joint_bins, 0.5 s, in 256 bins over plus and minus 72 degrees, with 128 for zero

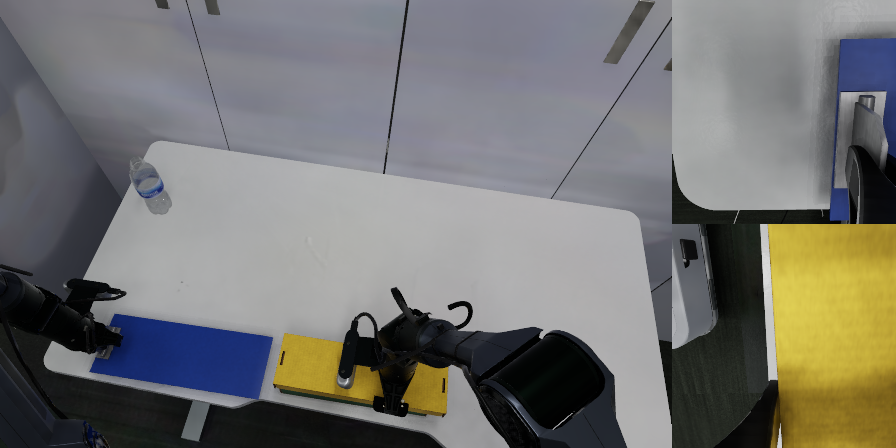R joints 43 125 -61 -3 30 -44, 244 -70 91, -1 -1 -100, 100 1 -1, 91. L joints 42 126 -43 -40 8 80, 215 483 41, 8 -2 -100, 4 -100 3, 3. Camera 17 -16 958, 51 10 -85, 19 -98 0

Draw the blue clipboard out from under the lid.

127 127 128 129 130 128 200 129 132 126 113 127 144 0
